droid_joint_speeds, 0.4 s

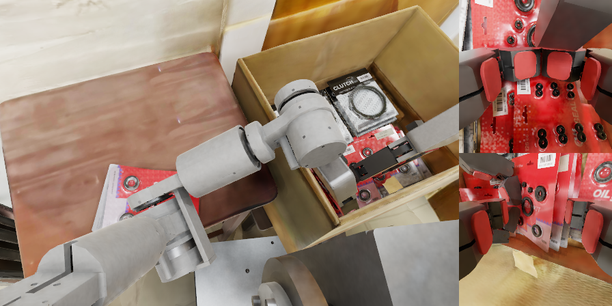R joints 12 54 122 101 -40 27 2, 272 -170 -97, -13 44 -89, 24 -86 -46, 106. L joints -111 -109 159 -96 -26 93 -11, 255 -114 -148, -10 -48 -87, -94 -24 24, 0. Camera 72 266 622, 36 -14 -92, -11 -99 11

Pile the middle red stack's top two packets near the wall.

[0.02, -0.03, -0.01, 0.04, -0.01, -0.02, 0.00, 0.00, 0.00, 0.00, 0.00, 0.00, 0.00, 0.00, 0.00, 1.00]
